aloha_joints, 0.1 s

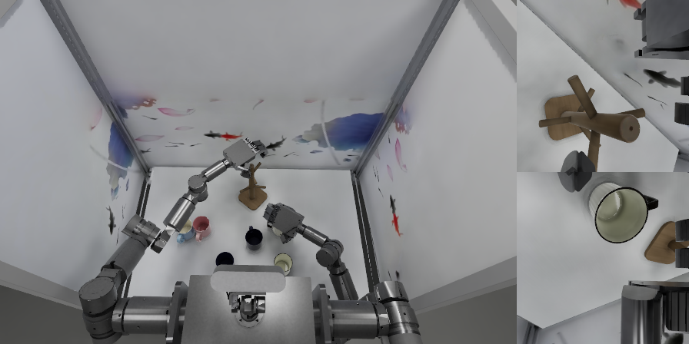R joints -102 105 -127 121 18 -49 107, 437 -133 170, 34 -22 -91, -83 -52 -19, 102, tips -59 -38 150, -92 -154 147, -68 -174 144, -6 -90 64. L joints -145 -94 -55 37 -116 -24 -78, 647 21 315, 1 -11 -99, 92 -39 5, 103, tips -60 58 143, -83 172 130, -63 201 127, -11 105 32. Camera -106 -17 1418, 54 0 -84, 2 -100 1
[-2.534, -1.639, -0.959, 0.654, -2.029, -0.425, -1.369, 0.80, -0.060, 0.058, 0.143, -0.083, 0.172, 0.130, -0.063, 0.201, 0.127, -0.011, 0.105, 0.032, -1.785, 1.826, -2.212, 2.114, 0.317, -0.849, 1.864, 0.82, -0.059, -0.038, 0.150, -0.092, -0.154, 0.147, -0.068, -0.174, 0.144, -0.006, -0.090, 0.064]

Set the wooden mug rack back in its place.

[-2.521, -1.650, -0.976, 0.638, -2.034, -0.432, -1.340, 0.48, -0.058, 0.077, 0.133, -0.067, 0.142, 0.127, -0.047, 0.171, 0.130, -0.011, 0.105, 0.032, -1.785, 1.826, -2.212, 2.114, 0.317, -0.849, 1.864, 0.84, -0.059, -0.039, 0.150, -0.091, -0.153, 0.147, -0.067, -0.173, 0.144, -0.006, -0.090, 0.065]
